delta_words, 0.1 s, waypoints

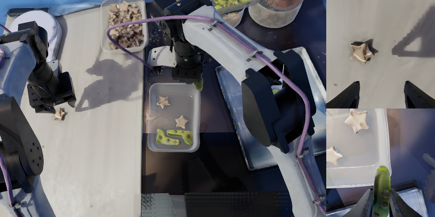R 7 760 417, 2 100 0, 15 0 99, 16. L -317 780 357, 2 100 -8, 95 0 31, 47. Camera 860, -7 91 40, 100 8 0

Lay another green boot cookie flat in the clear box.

R left 16 up 6 near 5 ccw 2 tipleft 1 close 3 L left 16 up 22 away 5 tipaway 4 cw 4 tipleft 1
